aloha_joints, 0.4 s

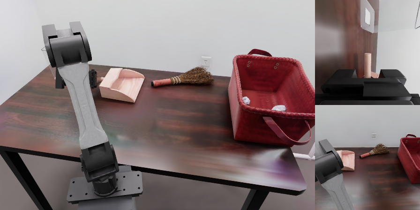R joints 17 121 63 25 21 -72, 520 58 43, 86 -10 -50, 49 -15 86, 17. Camera -345 -101 550, 78 -10 -62, -12 -99 0
[0.302, 2.105, 1.104, 0.434, 0.360, -1.264, 0.23]

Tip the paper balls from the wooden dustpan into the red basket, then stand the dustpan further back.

[0.298, 2.108, 1.099, 0.433, 0.356, -1.264, 0.62]
